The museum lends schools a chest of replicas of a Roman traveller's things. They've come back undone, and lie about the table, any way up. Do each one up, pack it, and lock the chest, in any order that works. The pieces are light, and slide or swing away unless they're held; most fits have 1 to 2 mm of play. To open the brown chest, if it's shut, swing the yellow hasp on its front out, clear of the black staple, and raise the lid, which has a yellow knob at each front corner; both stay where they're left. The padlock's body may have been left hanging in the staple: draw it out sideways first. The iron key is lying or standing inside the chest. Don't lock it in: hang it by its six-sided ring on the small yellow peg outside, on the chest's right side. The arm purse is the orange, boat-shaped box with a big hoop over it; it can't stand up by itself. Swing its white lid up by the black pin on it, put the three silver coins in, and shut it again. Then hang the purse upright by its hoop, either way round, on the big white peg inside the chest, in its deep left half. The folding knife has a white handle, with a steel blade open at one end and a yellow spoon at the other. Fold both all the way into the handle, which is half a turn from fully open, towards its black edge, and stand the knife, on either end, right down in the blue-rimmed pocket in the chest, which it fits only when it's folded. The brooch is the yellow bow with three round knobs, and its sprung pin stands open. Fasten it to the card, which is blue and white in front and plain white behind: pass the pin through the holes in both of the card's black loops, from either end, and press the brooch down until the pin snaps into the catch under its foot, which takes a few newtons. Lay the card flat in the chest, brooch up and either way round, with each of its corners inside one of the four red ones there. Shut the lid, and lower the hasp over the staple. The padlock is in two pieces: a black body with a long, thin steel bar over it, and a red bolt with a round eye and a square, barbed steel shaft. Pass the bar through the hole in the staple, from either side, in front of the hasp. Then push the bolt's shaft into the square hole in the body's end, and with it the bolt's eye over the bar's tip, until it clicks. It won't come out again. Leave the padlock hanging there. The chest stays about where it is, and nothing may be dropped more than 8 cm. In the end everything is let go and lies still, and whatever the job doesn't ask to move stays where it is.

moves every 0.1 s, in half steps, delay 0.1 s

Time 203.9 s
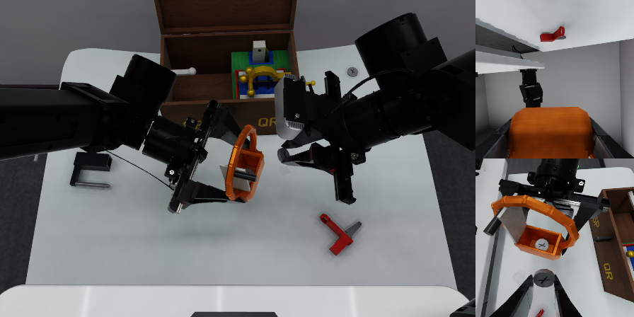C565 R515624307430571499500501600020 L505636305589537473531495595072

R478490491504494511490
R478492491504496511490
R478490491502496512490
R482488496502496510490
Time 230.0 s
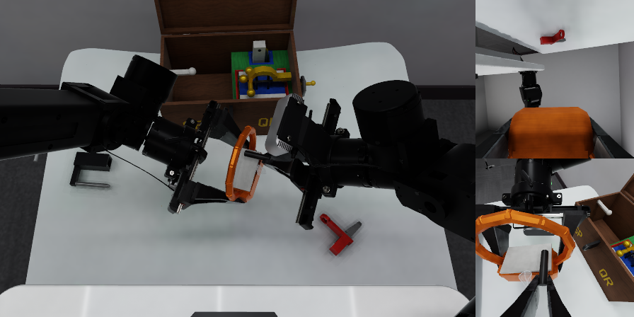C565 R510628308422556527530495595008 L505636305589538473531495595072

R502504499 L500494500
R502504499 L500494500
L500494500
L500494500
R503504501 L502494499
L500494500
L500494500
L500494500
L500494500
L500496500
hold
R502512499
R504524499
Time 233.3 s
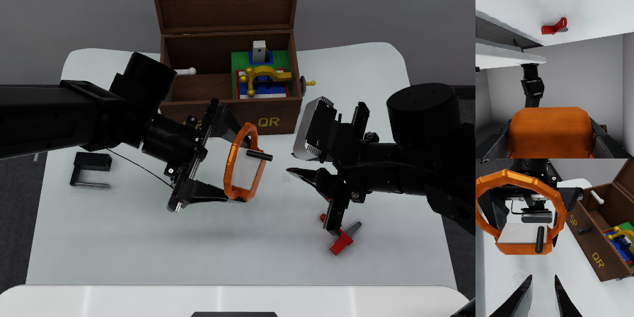C565 R518627306425559530532494595021 L505633305590533471533495594072

R490488495500496506500 L496520506502496510490
R490488495500496506500 L496520508503494509490
R490488495500496506500 L496520508503494509490
R492488496500496506500 L496520508503496509490
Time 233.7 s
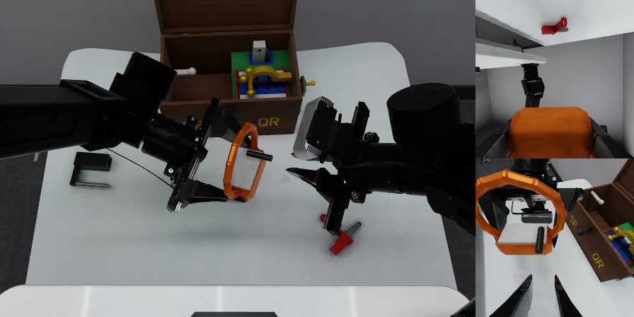C565 R518627306424558530532493595021 L505633304590533471533495594072

R492488496500496506500 L496518508502496510490
R490488495500496506500 L496518508502496510490
R490488495500496506500 L496518508502494510490
R490488495500496506500 L496520508502494510490
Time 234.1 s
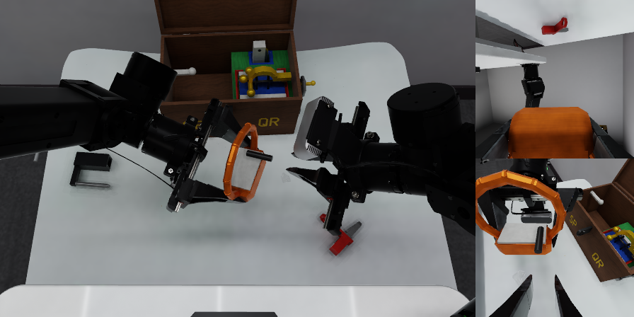C565 R518627306424558530532493595021 L505633304590533471533495594072

R492488496500496506500 L496520508503494509490
R492488496500496506500 L496518508503496509490
R492488495500496506500 L497518510502496510490
R490488495500496506500 L496518508502494510490
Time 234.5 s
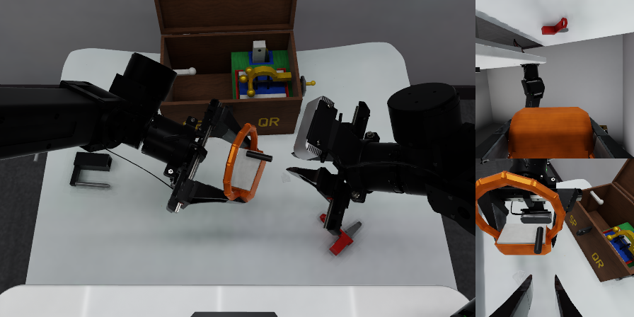C565 R518627306424558530532493594021 L505633305590533471533495594072

R490488495500496506500 L496520508502494510490
R490488495500496506500 L496520508503496509490
R490488495500496506500 L497518510503496509490
R492488495500496504500 L496518508502496510490
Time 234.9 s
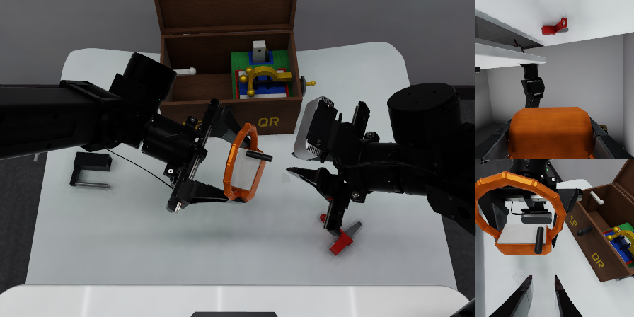C565 R518626306424558529532493595021 L505633305590533471533495594072

R494492496 L496520508502494510490
R496494500 L496520508502494510490
R496494500 L496520508502494510490
R497494497 L496520508502496510490
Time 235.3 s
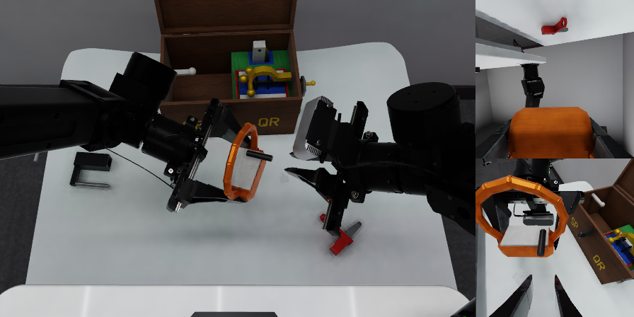C565 R517626306423558529531494595021 L505633305590533471533495594072

R497494497 L496520508503496509490
R497494497 L496518508502496510490
R497494497 L496518508502494510490
R497494499 L496520508502494510490
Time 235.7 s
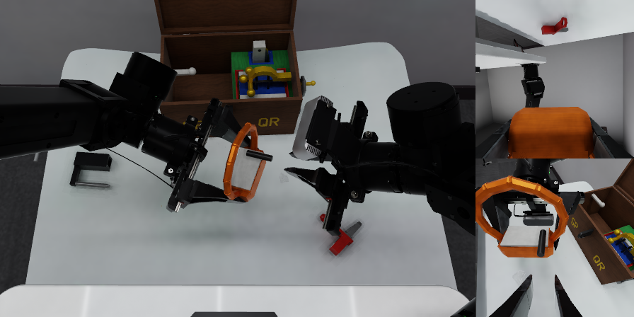C565 R517626306423557529531494595021 L505633304590533471533495594072

R502490495502484495510 L480516486510506515490
R505484492504470488510 L462510465515516524490
R504486488505462483506 L459526451519524529490
R502490482504460482500 L465546445521528533490
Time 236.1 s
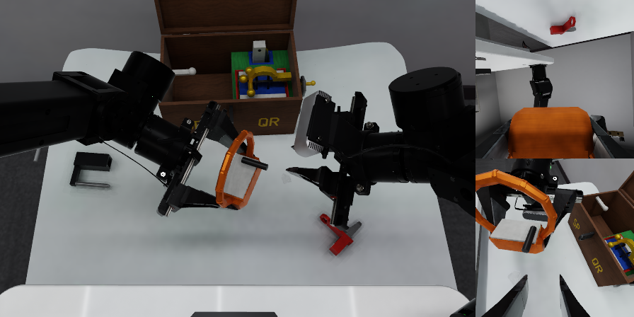C565 R518623306424562520518490598031 L502631299585539465542491590072

R500490483506460481500 L482562462520532531490
R498488484506460483500 L496564482519534529490
R496490484503464486500 L512568504515530524490
R496494484502470489500 L517566506511524524490
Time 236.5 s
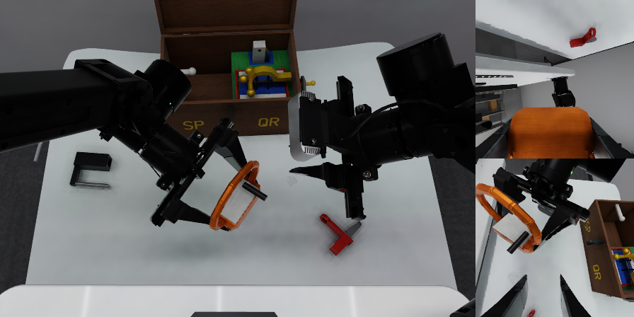C565 R518622305429570506494485599031 L503638295573550453560487579072

R497494486501476491500 L518558508510518520490
R498494488501480491500 L511550507507514519490
R498492488502474489500 L499538503506508517490
R498490488503468484500 L487532500504504518490
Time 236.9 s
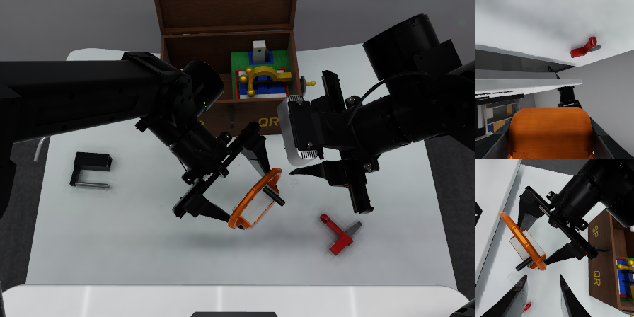C565 R517620304433574498479484596031 L509643297567553449567486573072

R498490488504464482500 L485526499504502516490
R499492485505462479500 L483526500504502516490
R499494485505462479500 L483526500504502516490
R501494485505462479500 L485526499502502516490
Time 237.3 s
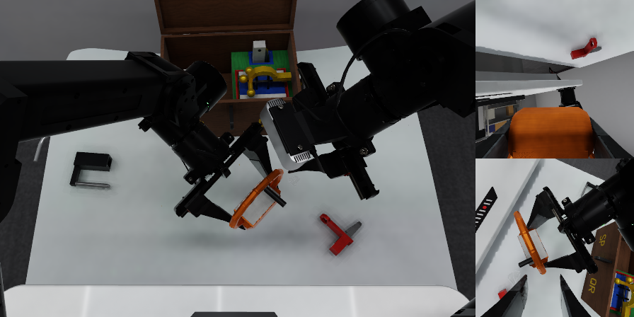C565 R516618303444582487456484588031 L509644297567554449567486573072

R501496485503462480500 L485526499502502516490
R503498484503462480500 L482526498504500516490
R503506484502462478500 L482526498504500516490
R503510484504462477500 L485524499504502516490
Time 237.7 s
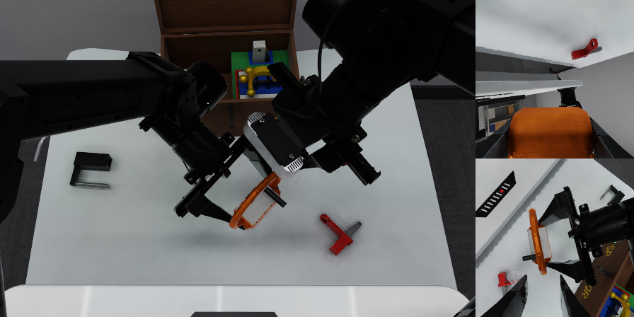C565 R515618302458588479435487575031 L508644296567554448567487573072

R503508486501476485500 L485522501504502516490
R507502489500488494500 L485522499504502516490
R506498493 L482524498504500516490
R504498494 L485524499504500516490
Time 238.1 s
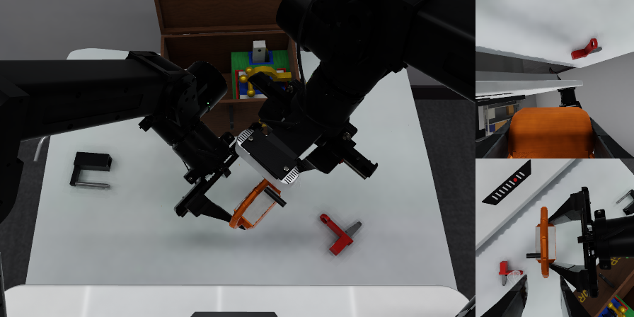C565 R515619301466591476426490567031 L509644297567554448567487573072

R504498494 L485524499504502516490
R506498493 L485522501503502514490
R506498493 L485522499503502514490
R504498494 L484524497504500516490
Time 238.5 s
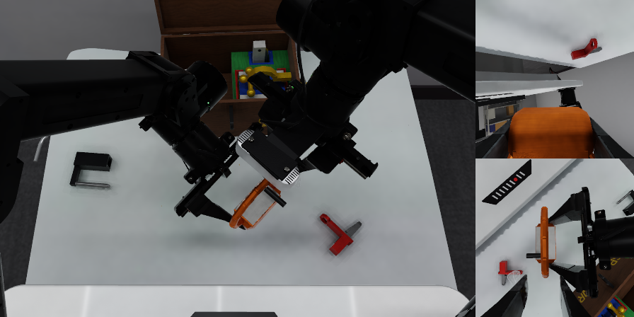C565 R515619301466591476426490567031 L509644297567554448567486573072

R504498494 L484524497504500516490
R506498493 L485524499504500516490
R506498493 L485522501503502514490
R504498494 L485522499503502514490
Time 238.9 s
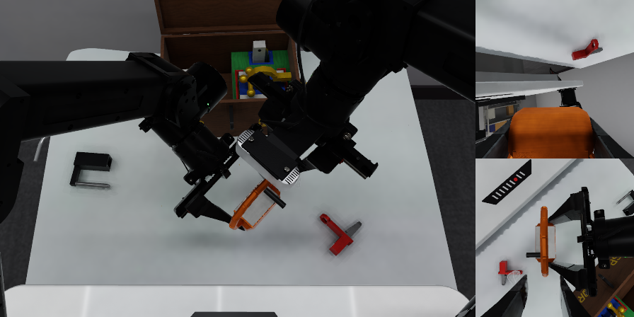C565 R515619301466591476426490567031 L509644297567554448567487573072

R504498494 L485522499503500514490
R504498494 L483524500504500516490
R506498493 L483522500504500516490
R506498493 L485522499503500514490
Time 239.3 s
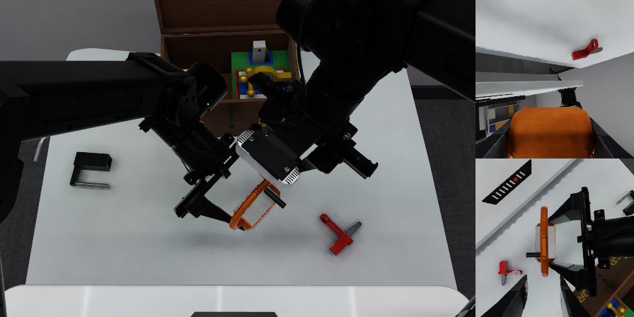C565 R515619301466591476426490567031 L509644297567554448567486573072

R505498496 L485522499503500514490
R497508492497500491500 L485522501503500514490
R492514490497498486500 L485520501504500516490
R490518489494498485500 L485520501504500516490
R498510494497500491500 L485520501503502514490
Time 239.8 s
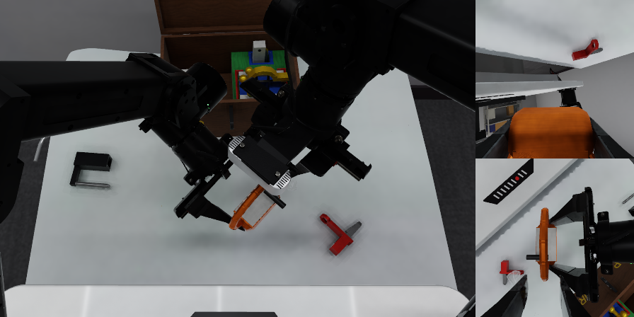C565 R513621300471592475425495565031 L509644297567554448567487573072

R500508496498502494500 L485520501503502514490
R500510494 L485522499503502514490
R499514492 L482524498504500516490
R499516492 L482524498504500516490
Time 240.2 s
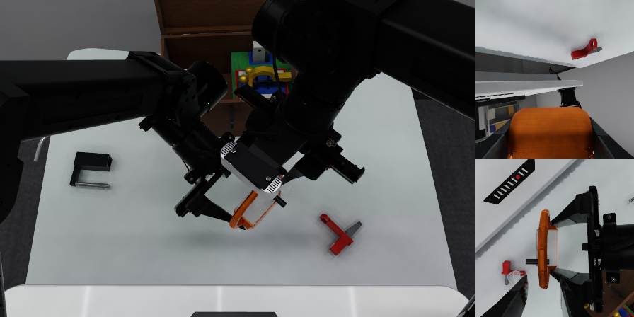C565 R513623300473593474425497566031 L509644297567554448567486573072

R497516492 L485524499504500516490
R498508494 L485522501503500514490
R501502497497502499468 L485522501503500514490
R503500497497502499468 L485522501503502514490
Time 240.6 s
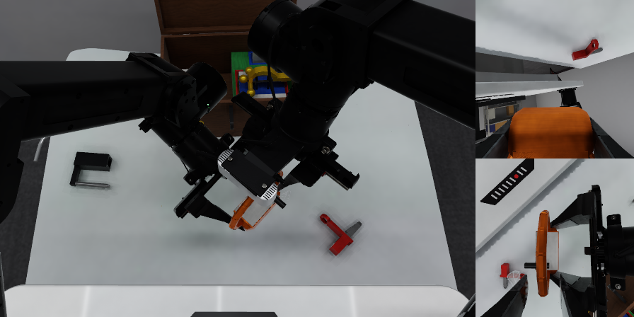C565 R512625299473593474425497566017 L509644297567554448567487573072

R503500497497502499483 L485520499503502514490
R501500497500500500492 L485520499503500514490
R501500497500500500492 L485522499503500514490
R501500497500500500492 L485522499503500514490
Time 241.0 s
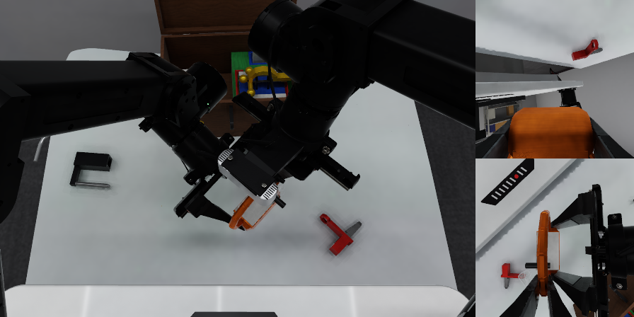C565 R512625299474593474425497566009 L508644297567554448567487573072

L485520499503502514490
L485520499503502514490
L485520499503500514490
L485520499503500514490
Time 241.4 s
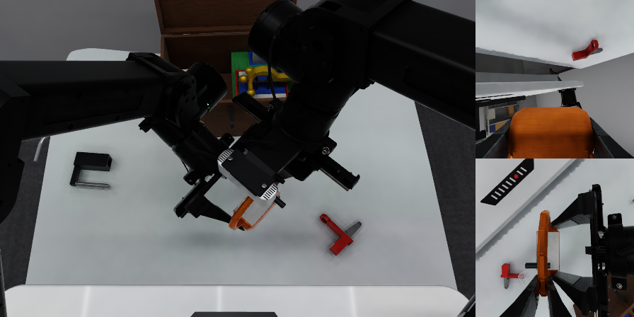C565 R512625299473593474425497566009 L508644297567554448567487573072

L485520499503500514490
L485520499503500514490
L485520499503502514490
L485520501503502514490
L485520499503500514490
L485520499503500514490
L485520499503500514490
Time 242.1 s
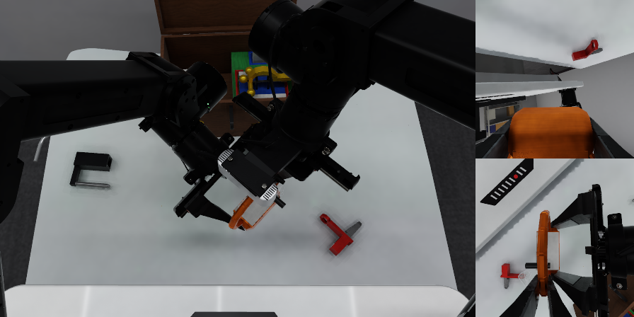C565 R512625299473593474425497567009 L508644297566554449567486573072

L485520499503500514490
L485520499503500514490
L485520499503500514517
L485520499503500514517
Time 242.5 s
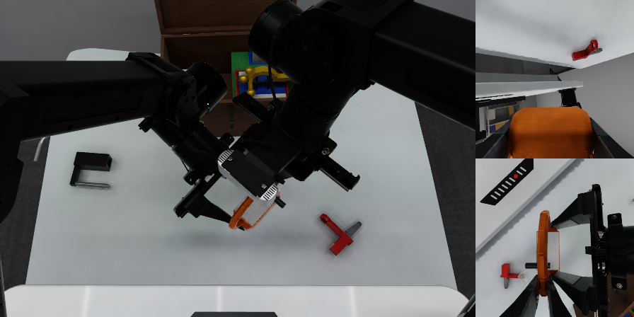C565 R513625299473593474425497566009 L509644297567554449567486573076

L485522499503500514512
L485524501504502516500
L488518502502502512500
L490518502502502512500
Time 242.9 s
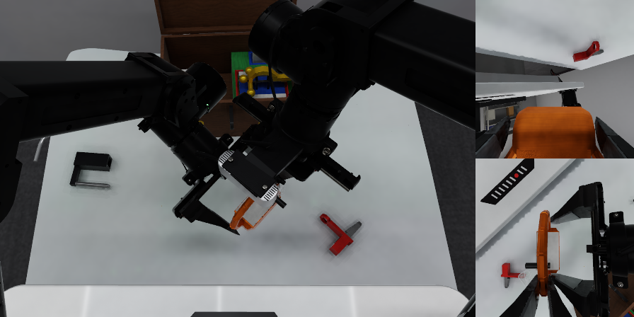C565 R513625299474593474425497566009 L508644297566555449567488573087

L489520500502500510500
L469502516503500509500
L452486531503500509500
L457488527503502509500
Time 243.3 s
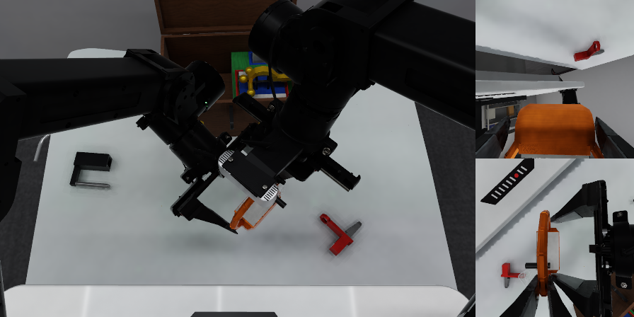C565 R513625299474593474425497566009 L505642299566555449567488574087

L451486518508504510500
L442480515512506508500
L435476520514506508500
R500486506498514501492 L429478509523508504500
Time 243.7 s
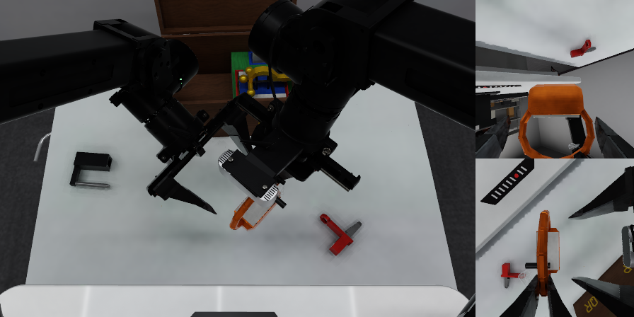C565 R513625299474593474425497566009 L497636304567557452566484573087

R501474515499528503492 L424478496531512503500
R501474515499528503492 L438486495527510503500
R496472518501532504492 L442492494529512504500
R493472522501538504492 L438492489536514504500
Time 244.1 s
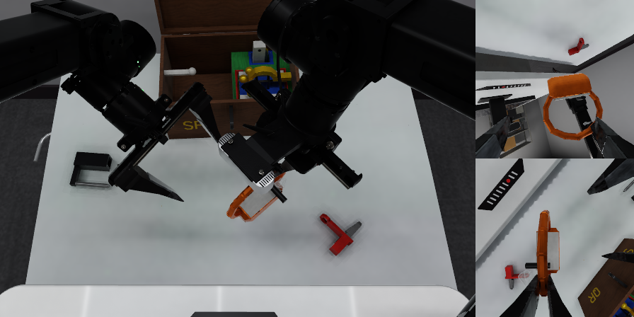C565 R513622301470593477437498577009 L487630304567561459568470566087

R488470532502544506492 L432486489542514504500
R486470537502546506492 L433490491544514505500
R483474540502548506492 L437494491543516506500
R484476542504548505492 L440494492543516507500
